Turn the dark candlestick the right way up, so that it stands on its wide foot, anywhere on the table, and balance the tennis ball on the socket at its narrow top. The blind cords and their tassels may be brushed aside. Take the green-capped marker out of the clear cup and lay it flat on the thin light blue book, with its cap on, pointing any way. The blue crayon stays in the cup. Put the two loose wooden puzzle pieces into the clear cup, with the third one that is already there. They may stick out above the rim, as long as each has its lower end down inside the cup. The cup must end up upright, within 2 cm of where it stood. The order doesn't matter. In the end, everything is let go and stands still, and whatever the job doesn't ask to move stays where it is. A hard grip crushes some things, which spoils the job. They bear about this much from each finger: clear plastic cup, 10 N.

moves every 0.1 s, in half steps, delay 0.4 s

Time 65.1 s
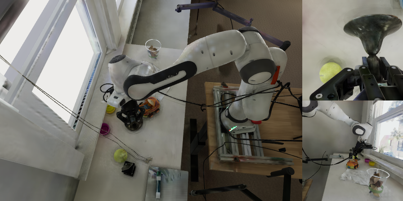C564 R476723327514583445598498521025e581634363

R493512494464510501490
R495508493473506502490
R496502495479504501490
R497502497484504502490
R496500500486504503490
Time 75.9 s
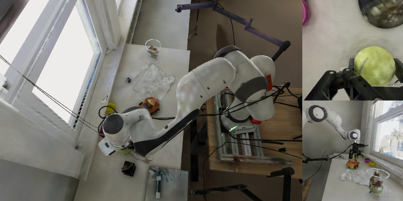C564 R465738304500600500599500489063e573640347

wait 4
R488486509
R479470518
R454444549
R436424579
R464386586
R497358578
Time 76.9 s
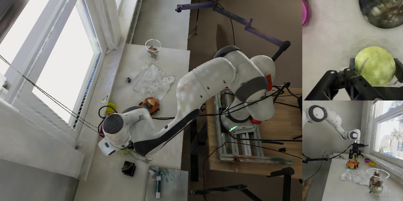C564 R464737305499600500599501489063e572640348

R555374573
R601396577
R614438571
R612474567
R588498546
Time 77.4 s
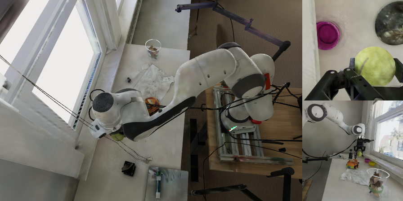C564 R457719319498600499599502489063e575638351

R560508529
R535510515
R520508508
R513504506
R510500505
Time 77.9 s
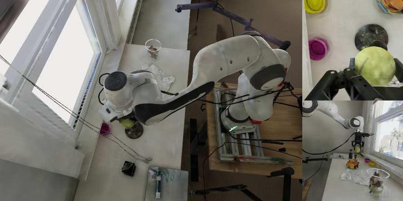C564 R471710328500600500599500490063e587631354

R508496504
R504494500
R502496499
hold
hold
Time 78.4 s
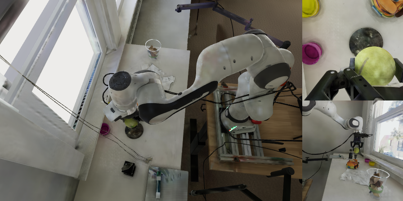C564 R473711329500600500599500489063e589630355

R497502497
R497502497
R497502499
R497502499
R496502500
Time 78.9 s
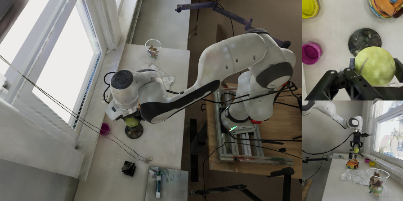C564 R474711330500600500599500489063e591629355

R496502500
R496502500
R497502499
R497502499
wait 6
R497504499
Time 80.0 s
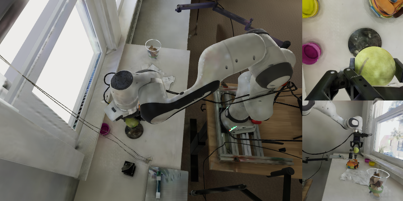C564 R474711329500600500599500489063e590630355

R497512499
R497520499
R499524498
R502526499
R504524499
R506518500
R507512502
R507506502
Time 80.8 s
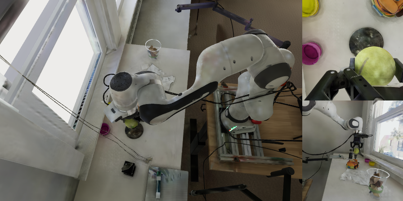C564 R473714329500600500599500490063e589630355

R507504502
R507502502
R507502502
R507500502
R505498502
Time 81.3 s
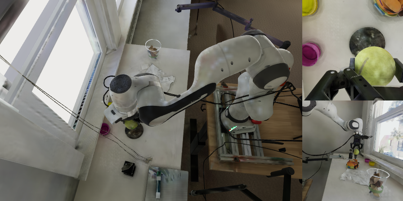C564 R473716329500600500599500490063e588630355

R505498502
R505498502
R505498502
R503496503
R503496501
hold
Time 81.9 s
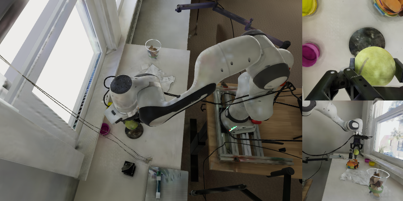C564 R473716329500600500599500490063e589630355

hold
hold
hold
hold
R498502501500500500525
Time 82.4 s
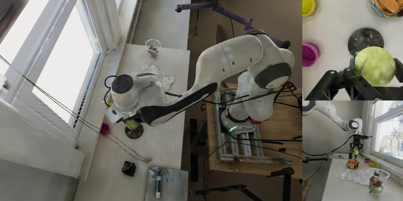C564 R474716329500600500599500490063e590630355

R498502501500500500525
R498502501500500500525
R498500501500500500519
R498500501500500500509
hold
hold
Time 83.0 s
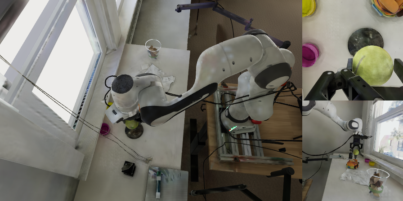C564 R474716329500600500599500489079e590630355

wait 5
R498486501
R498470501
R498436501
R501406502
R505386502
R507380502
R507400502
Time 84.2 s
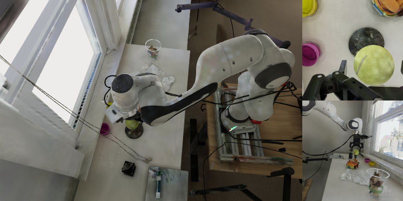C564 R473714329499600500599501489088e590630355

R506424500
R506458498
R504480499500498494500
R504494499500498494500
R504498499500498494500
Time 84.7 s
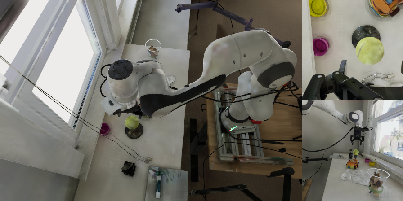C564 R473696329497600500599503489088e592629355

R503500497500498494500
R503500497500498494500
hold
R499500496
R497500497
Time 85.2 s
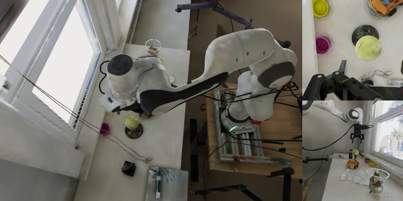C564 R473692329498600500599502489088e592629355

R499500496
R500500496
hold
hold
hold
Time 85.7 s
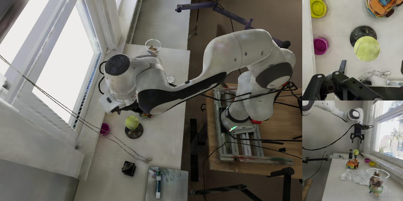C564 R473692329500600500599500489088e590630355

hold
hold
hold
hold
hold
